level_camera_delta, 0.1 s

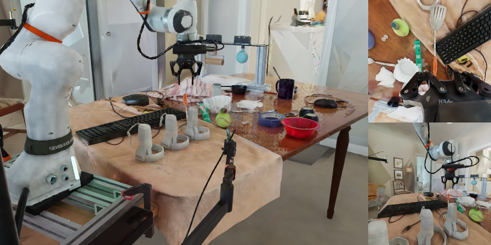R 8 331 1436, 0 100 7, -100 0 -5, 50. Camera 492, 0 34 94, 100 0 0

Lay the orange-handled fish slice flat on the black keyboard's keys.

R498522501508501497499
